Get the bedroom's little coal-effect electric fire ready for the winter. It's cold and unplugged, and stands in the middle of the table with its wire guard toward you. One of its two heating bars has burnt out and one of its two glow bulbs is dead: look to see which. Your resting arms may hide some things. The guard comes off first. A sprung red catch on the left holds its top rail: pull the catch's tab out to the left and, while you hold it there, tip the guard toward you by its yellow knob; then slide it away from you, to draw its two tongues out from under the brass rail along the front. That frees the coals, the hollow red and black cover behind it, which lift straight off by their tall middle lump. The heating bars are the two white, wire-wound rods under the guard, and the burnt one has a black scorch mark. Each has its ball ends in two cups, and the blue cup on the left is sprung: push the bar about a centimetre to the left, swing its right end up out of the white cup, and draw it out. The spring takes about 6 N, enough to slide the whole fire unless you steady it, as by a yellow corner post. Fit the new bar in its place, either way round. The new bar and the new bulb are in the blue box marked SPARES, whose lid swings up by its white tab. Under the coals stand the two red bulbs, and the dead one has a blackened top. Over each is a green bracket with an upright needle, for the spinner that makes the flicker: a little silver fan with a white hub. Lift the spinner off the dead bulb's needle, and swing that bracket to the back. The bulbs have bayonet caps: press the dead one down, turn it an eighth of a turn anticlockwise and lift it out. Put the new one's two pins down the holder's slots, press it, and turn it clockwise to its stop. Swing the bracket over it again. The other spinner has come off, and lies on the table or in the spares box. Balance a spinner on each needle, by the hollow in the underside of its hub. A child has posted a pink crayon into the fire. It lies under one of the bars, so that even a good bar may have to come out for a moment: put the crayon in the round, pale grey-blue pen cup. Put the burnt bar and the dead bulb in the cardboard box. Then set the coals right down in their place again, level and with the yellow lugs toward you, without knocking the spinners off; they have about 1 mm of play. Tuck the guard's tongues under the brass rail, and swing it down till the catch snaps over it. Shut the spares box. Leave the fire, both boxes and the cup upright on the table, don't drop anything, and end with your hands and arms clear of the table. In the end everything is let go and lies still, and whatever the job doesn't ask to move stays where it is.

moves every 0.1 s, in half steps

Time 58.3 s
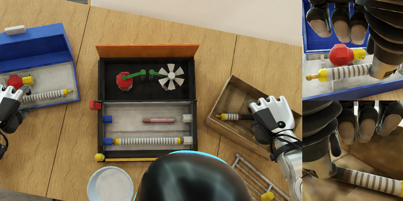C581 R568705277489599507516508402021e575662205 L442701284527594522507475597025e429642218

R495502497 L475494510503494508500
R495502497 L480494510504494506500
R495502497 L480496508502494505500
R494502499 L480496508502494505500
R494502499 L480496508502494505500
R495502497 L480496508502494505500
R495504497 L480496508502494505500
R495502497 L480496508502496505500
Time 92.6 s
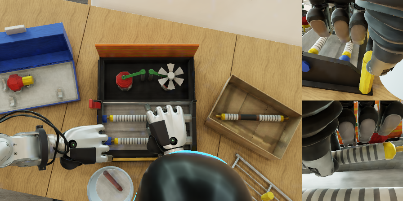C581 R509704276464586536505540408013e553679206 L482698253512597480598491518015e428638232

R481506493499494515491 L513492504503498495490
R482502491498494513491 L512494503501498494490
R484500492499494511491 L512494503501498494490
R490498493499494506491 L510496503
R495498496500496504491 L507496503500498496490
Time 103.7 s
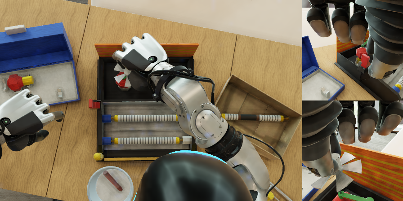C581 R497677296474596489551504414014e551663246 L463675268529595492565487575025e422616220

R480544510492508503500
R489544504
R498530499
R498516499
R498506499
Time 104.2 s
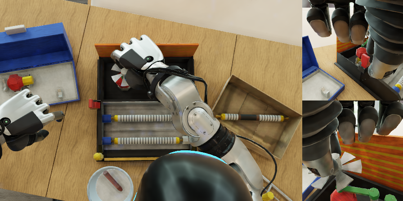C581 R496682297472595487548502412014e549664245 L463675268529595492565487575025e422616220

R498506499
R497506496
R497506496
R497504496
R496504498
R496504498
R498504499
R498504499
R496504498
R496504498
R496506498
R495510497
R493512497500496496500
R494514495
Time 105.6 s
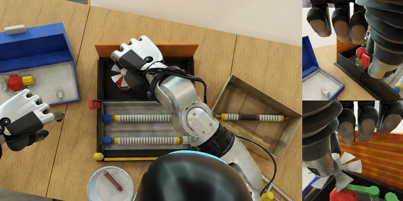C581 R496684297473595487549502413014e548664245 L463675268529595492565487575025e422616220

R494516495
R495516497
R496520498
R495522496
R495522496
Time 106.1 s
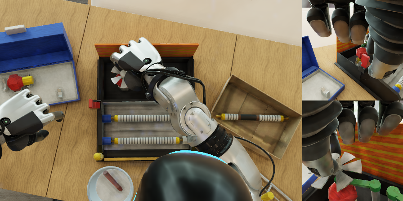C581 R495687297473595486549501413014e548665245 L463675268529595492565487575025e422616220

R497520496
R496514498
R497510496
R497508496501498498514
R497508496501498498512
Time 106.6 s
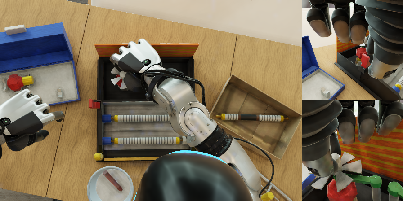C581 R495688297473595487549502413017e548665244 L463675268529595492565487575025e422616220

R497506496501498498505
R499506497
R497506496
R497506496
R499506497
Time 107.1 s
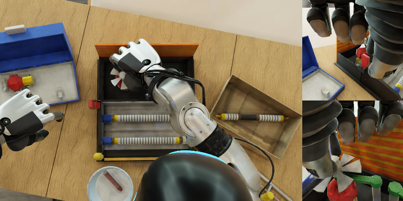C581 R495688297473595487549502413018e548665244 L463675268529595492565487575025e422616220

R499506497
R499506497
R497506496
R497506496
R499506497
R499504497
R499504497
R499504497
R499504497
R499504497
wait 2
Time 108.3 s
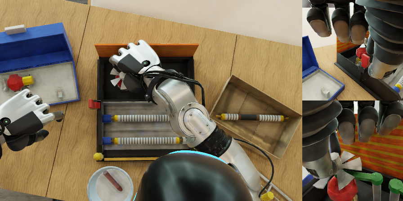C581 R495689297474596487550501413018e548665244 L463675268529595492565487575025e422616220

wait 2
R500482500
R500462500
R514442494505498494524
R529432490512498490524
R556444472515502478538
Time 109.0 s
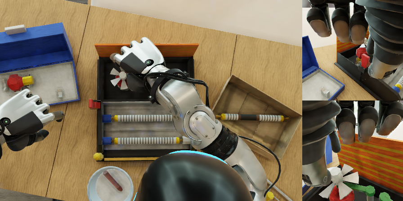C581 R498680295480597490551502414046e551664244 L463675268529595492565487575025e422616220

R576458462516510472528
R588488452505524467516
R588514447495536469505
R572530457492536476500
R558534468492532480500
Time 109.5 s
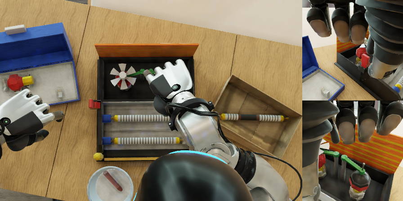C581 R516681285500600492535492407067e560665239 L463675268529595492565487575025e422616220

R532534484496520489500
R516536494498510495500
R508524502
R507512503
R505504503
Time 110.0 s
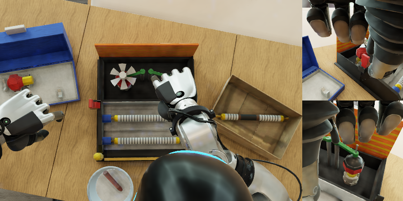C581 R518686283503600490530490405067e560666236 L463675268529595492565487575025e422616220

R504504502
R504504502
R504504502
R502504501
R502504501
R503504499
R504504500
R504502502
R504502502
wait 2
R504514500501504498500
R506528501
R508536502501506498500
R508536502501506498500
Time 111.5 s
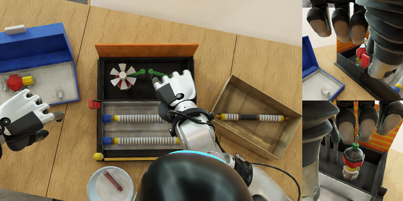C581 R519690283503599490528490404067e560668234 L463675268529595492565487575025e422616220

R510524512
R510512520
R510506525
R508502524
R507500526
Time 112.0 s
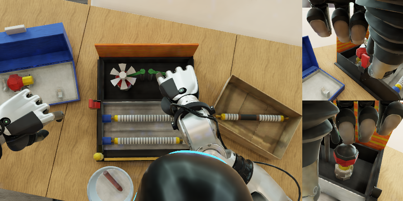C581 R521693287504599491527490404067e560668235 L463675268529595492565487575024e422616220

R507500526
R504500529
R502500528
R499500526
R497500525
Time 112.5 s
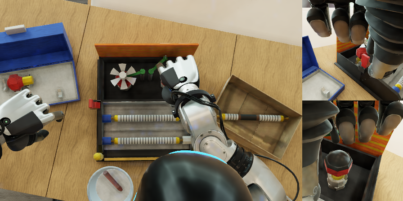C581 R521693292504599491527490404067e559666237 L462675268529595492565487575024e422616220

R498498517
R499500511
R500500504
hold
R501480503
